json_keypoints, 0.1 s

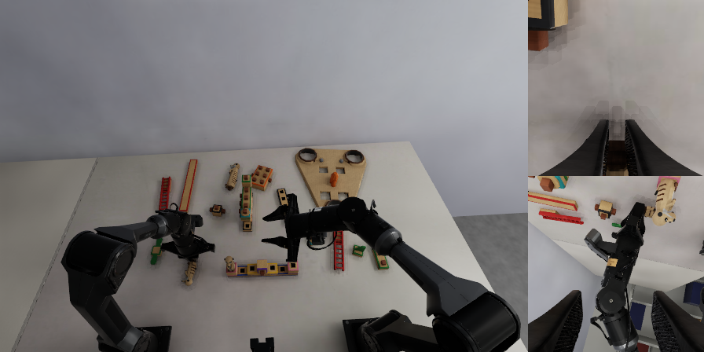R 227 -41 248, 21 81 -55, -97 8 -24, 50. L 253 208 25, -5 0 -100, -7 -100 1, 12. Camera -96 -35 887, 62 0 -79, -3 -100 -3
{"right": {"points": [202.7, -137.3, 314.7, 261.3, -43.6, 256.5, 193.6, -37.7, 239.8]}, "left": {"points": [259.5, 208.2, 145.0, 252.1, 191.9, 25.2, 254.2, 223.6, 25.0]}}

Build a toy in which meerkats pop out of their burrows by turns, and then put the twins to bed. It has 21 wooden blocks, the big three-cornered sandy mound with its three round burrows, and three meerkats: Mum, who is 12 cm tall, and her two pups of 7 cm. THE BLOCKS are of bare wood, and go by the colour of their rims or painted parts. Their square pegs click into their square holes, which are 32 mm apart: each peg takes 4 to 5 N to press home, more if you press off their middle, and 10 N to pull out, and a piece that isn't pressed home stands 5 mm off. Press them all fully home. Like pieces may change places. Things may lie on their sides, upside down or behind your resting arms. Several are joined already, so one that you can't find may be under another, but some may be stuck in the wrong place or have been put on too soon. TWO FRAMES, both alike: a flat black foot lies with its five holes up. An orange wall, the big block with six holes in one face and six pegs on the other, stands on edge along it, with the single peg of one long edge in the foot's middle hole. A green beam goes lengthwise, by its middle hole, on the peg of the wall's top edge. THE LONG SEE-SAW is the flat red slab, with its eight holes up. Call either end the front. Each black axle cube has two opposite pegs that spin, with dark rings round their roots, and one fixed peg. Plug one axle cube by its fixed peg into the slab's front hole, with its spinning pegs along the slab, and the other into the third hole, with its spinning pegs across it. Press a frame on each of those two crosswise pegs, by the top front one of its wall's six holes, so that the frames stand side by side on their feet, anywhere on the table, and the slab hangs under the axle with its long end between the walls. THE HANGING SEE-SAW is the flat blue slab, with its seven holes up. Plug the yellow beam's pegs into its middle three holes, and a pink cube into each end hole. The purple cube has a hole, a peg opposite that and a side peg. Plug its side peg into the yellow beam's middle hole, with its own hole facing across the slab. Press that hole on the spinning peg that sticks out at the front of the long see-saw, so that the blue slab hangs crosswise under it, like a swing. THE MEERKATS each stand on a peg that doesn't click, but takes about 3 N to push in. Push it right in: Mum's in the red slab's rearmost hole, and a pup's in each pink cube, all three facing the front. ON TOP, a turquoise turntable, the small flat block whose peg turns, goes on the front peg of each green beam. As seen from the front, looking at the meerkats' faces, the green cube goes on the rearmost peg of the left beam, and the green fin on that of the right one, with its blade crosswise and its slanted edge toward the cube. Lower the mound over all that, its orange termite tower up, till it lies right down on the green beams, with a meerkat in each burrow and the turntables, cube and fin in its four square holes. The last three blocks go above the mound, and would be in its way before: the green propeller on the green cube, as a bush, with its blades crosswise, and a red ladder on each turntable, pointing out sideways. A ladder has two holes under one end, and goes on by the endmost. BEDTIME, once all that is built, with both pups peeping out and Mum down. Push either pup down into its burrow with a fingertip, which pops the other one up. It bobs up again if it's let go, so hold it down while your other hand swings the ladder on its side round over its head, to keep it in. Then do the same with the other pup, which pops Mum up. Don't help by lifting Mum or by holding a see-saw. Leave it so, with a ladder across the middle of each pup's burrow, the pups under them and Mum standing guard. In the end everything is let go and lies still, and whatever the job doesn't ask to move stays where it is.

{"right": {"points": [175.6, -163.8, 326.4, 234.3, -62.5, 282.8, 168.1, -57.5, 261.2]}, "left": {"points": [261.4, 207.7, 169.5, 255.0, 197.3, 49.7, 256.3, 217.3, 49.5]}}
